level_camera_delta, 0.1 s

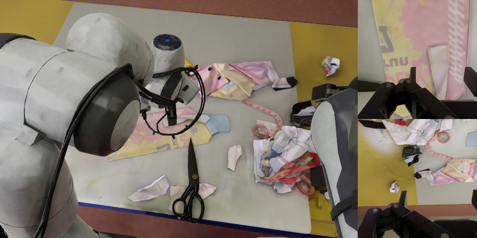R 346 565 379, 7 88 46, -99 0 15, 88. L -29 898 548, 0 100 0, -13 0 99, 66. Camera 968, 0 86 51, 100 0 0

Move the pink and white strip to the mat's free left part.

L509522508500504500499
